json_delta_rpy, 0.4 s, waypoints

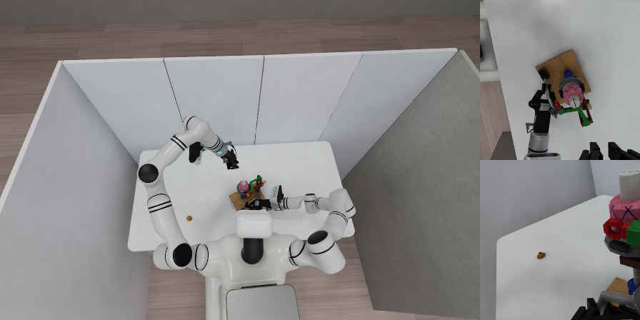R 299 -25 95, 15 87 -47, 92 -30 -26, 9. L 385 30 389, 1 -42 -91, 100 -1 1, 16. Camera -120 43 1356, 48 -3 -88, -4 -100 1

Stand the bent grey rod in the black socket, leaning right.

{"right": {"position": {"x": 0.6, "y": -2.0, "z": -1.8}, "rotation": {"roll": 0.4, "pitch": 0.0, "yaw": 0.1}, "grip": 0.00}, "left": {"position": {"x": -0.1, "y": 0.0, "z": -0.2}}}
